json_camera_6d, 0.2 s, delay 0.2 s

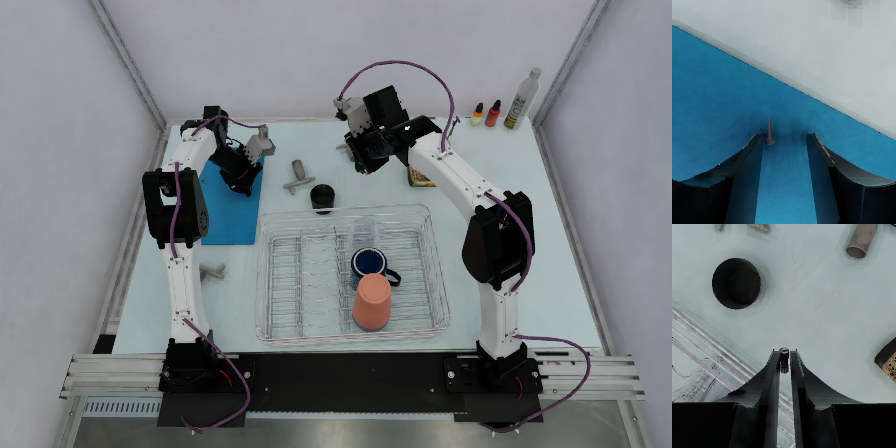R 55 -140 983, -46 -2 89, 72 -59 36, 6. L -247 -103 1150, 43 31 85, 49 71 -50, 34. Camera 952, -3 -51 -86
{"right": {"position": [0.055, -0.140, 0.983], "rotation": [-0.520, -0.804, -0.288, 0.722, -0.594, 0.355], "gripper": 0.006}, "left": {"position": [-0.247, -0.103, 1.150], "rotation": [0.763, -0.628, -0.153, 0.486, 0.713, -0.505], "gripper": 0.034}}

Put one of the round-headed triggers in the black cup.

{"right": {"position": [-0.035, -0.118, 1.043], "rotation": [-0.672, -0.588, -0.449, 0.383, -0.796, 0.469], "gripper": 0.000}, "left": {"position": [-0.249, -0.111, 1.154], "rotation": [0.756, -0.630, -0.176, 0.498, 0.730, -0.468], "gripper": 0.034}}
